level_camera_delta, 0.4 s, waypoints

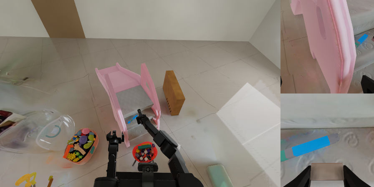R 6 1170 707, -30 72 62, 90 0 44, 41. L -194 1083 502, -2 36 93, 100 3 1, 99. Camera 1550, 1 75 67, 100 -1 0

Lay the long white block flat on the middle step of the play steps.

R504500508500503501489
